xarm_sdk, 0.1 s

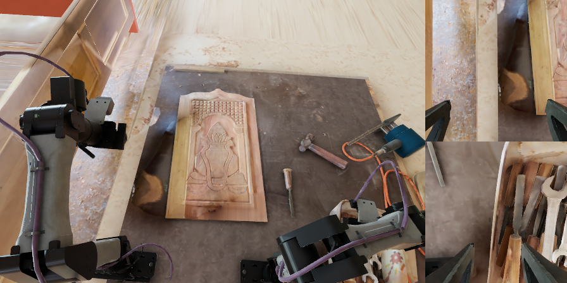R 113 -436 140, 24 2 -97, -9 -100 -4, 45. L 276 274 307, 47 0 -88, 0 -100 0, 90. Camera -90 -30 874, 55 2 -83, 7 -100 3
right.set_servo_cartesian([113.4, -436.1, 139.6, -177.5, -13.5, -5.7])
right.set_gripper_position(430)
left.set_servo_cartesian([275.9, 273.7, 306.8, 179.9, -28.0, 0.3])
left.set_gripper_position(850)

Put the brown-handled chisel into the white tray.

right.set_servo_cartesian([148.5, -412.4, 142.8, -179.1, -14.4, -6.2])
right.set_gripper_position(437)
left.set_servo_cartesian([275.8, 273.7, 306.9, 179.9, -28.0, 0.3])
